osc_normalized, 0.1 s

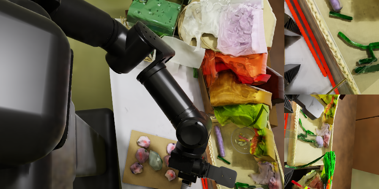R 362 -233 239, 78 11 -61, 13 -99 -1, 94. L 374 -108 8, 20 -10 -98, -43 -90 0, 57. Camera 206 -96 922, 3 29 -96, 100 -9 0

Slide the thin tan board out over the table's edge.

[0.000, 0.000, 0.000, 0.000, 0.000, 0.000, -1.00, -0.010, 0.013, 0.005, 0.000, 0.000, 0.000, -0.18]
